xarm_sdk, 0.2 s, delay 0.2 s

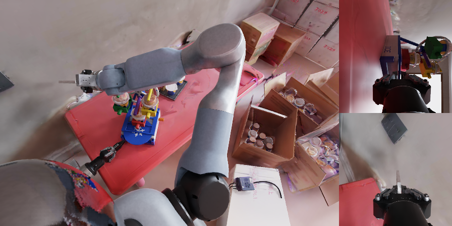R 658 -103 300, 80 32 -50, 60 -45 66, 11. L 411 -134 61, 18 -98 -3, 0 -3 100, 12. Camera -22 -100 883, 44 -33 -83, -59 -81 0
right.set_servo_cartesian([657.6, -102.7, 300.2, 126.9, -33.8, 89.3])
right.set_gripper_position(90)
left.set_servo_cartesian([410.6, -134.2, 61.3, 91.7, -0.6, 10.5])
left.set_gripper_position(96)

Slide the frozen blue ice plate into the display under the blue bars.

right.set_servo_cartesian([657.6, -102.9, 300.0, 127.0, -33.8, 89.4])
right.set_gripper_position(0)
left.set_servo_cartesian([382.3, -142.2, 63.2, 90.5, -0.3, 10.2])
left.set_gripper_position(0)
